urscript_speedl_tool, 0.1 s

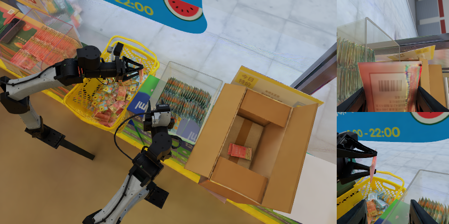R -49 695 305, -15 4 99, 98 13 14, 42. L -121 713 458, 94 28 20, 31 -94 -15, 48. Camera 1208, -1 93 37, 100 1 0

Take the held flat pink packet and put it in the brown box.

speedl(in_tool([0.000, -0.001, -0.003, 0.00, 0.00, 0.00]), a=5) # right
rq_move(141) # right
speedl(in_tool([-0.185, 0.040, 0.083, -0.25, -0.18, -0.38]), a=5) # left
rq_move(142) # left
